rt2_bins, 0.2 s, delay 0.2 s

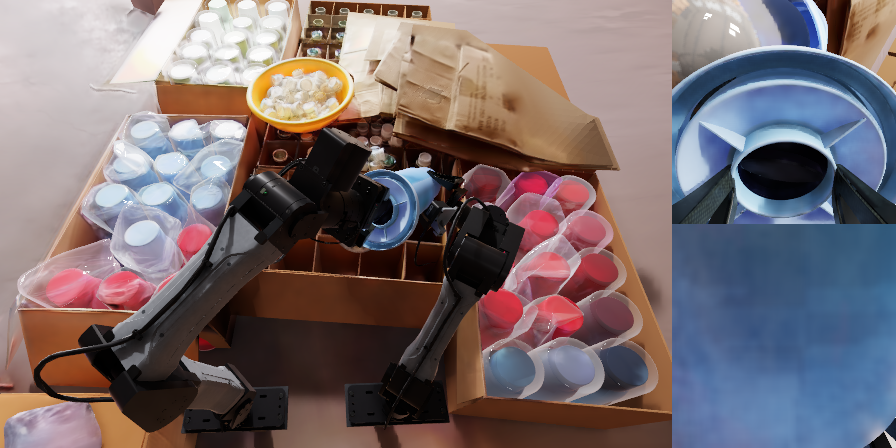R 453 -271 440, 69 72 6, 29 -35 89, 91. L 251 -113 638, 45 -58 -68, 56 -41 72, 56. Camera -108 -28 1127, 56 -3 -83, -4 -100 1

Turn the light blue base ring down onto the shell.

0 127 128 128 132 134 125 125 128 128 128 128 128 128 217
